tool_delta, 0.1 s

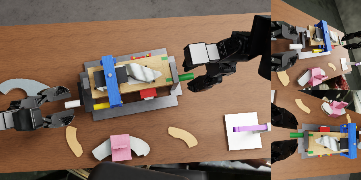R 152 922 227, -41 91 -9, -19 1 98, 34. L -187 928 149, 66 68 31, 18 26 -95, 34. Camera 1266, 0 98 20, 100 0 0

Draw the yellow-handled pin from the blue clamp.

R507501470499500500516 L511495473500500500515
